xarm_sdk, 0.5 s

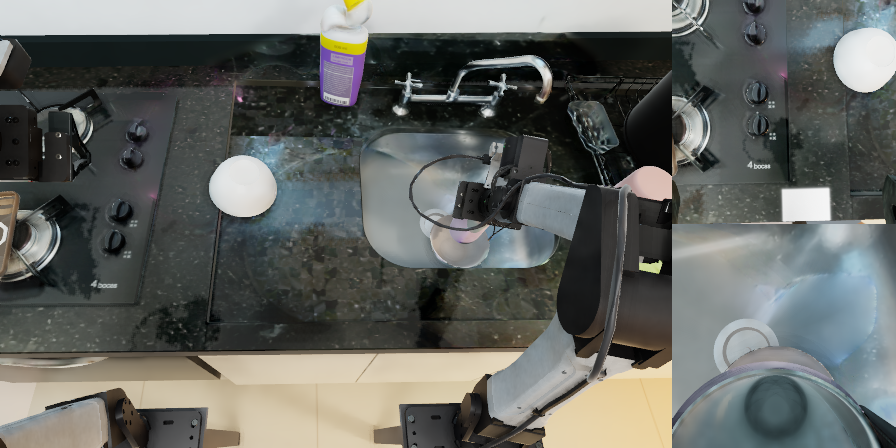R 389 -332 173, 47 -10 -87, -21 -98 0, 74. L 277 295 474, 46 -1 -89, 0 -100 1, 98. Camera -5 -8 870, 45 -6 -89, -2 -100 5
right.set_servo_cartesian([389.3, -331.5, 172.9, 180.0, -29.0, -12.0])
right.set_gripper_position(641)
left.set_servo_cartesian([277.2, 294.9, 473.6, 179.3, -27.6, 0.6])
left.set_gripper_position(850)

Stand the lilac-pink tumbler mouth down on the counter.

right.set_servo_cartesian([390.5, -290.0, 212.7, 196.9, -26.4, -18.3])
right.set_gripper_position(551)
left.set_servo_cartesian([294.4, 261.3, 456.1, 162.4, -26.5, 8.1])
